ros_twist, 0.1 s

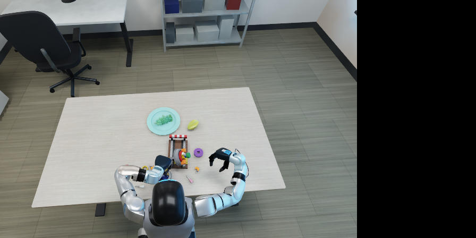R 228 -259 149, -63 53 -57, 65 76 -1, 44, tips -56 55 113, -54 107 120, -62 49 36. L 249 17 105, -5 -5 -100, 79 -62 -1, 19, tips 1 68 123, 1 96 129, 42 42 54. Camera -154 -32 1215, 56 -3 -83, -7 -100 -1

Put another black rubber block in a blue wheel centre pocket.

right_twist: {linear: {x: 0.000, y: 0.000, z: 0.000}, angular: {x: 0.00, y: 0.00, z: 0.00}}
right_gripper: {position: 0.049}
right_thumb: {thumb_x: 0.000, thumb_y: 0.000, thumb_z: 0.000}
right_index: {index_x: 0.000, index_y: 0.000, index_z: 0.000}
right_middle: {middle_x: 0.000, middle_y: 0.000, middle_z: 0.000}
left_twist: {linear: {x: 0.029, y: 0.113, z: 0.031}, angular: {x: 0.02, y: -0.02, z: 0.00}}
left_gripper: {position: 0.001}
left_thumb: {thumb_x: 0.000, thumb_y: 0.000, thumb_z: 0.000}
left_index: {index_x: 0.000, index_y: 0.000, index_z: 0.000}
left_middle: {middle_x: 0.000, middle_y: 0.000, middle_z: 0.000}
